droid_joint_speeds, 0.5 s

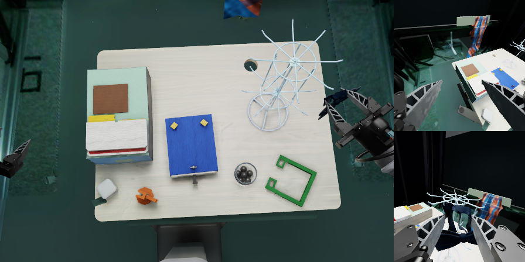R joints -62 10 11 -99 76 -46 21, 391 -366 413, 83 53 -16, 55 -83 14, 43. L joints 140 -43 -133 -113 -40 28 -38, 345 386 357, 72 -34 -60, -40 -91 4, 78. Camera 149 -38 1163, 23 -1 -97, -5 -100 0

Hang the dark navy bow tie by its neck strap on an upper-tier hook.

[0.03, -0.09, 0.07, -0.02, -0.08, 0.13, -0.11, 1.00, 0.00, 0.00, 0.00, 0.00, 0.00, 0.00, 0.00, 0.00]
